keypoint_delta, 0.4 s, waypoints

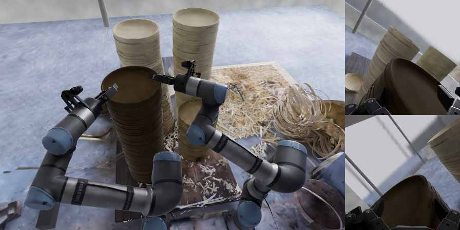R -84 520 705, -90 5 42, 36 62 70, 88. L -256 522 615, 26 15 95, 79 -60 -12, 88. Camera 1320, 0 74 67, 100 0 0

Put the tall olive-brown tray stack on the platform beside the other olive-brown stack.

R503500499501501506498496499 L506497508502504497510498500
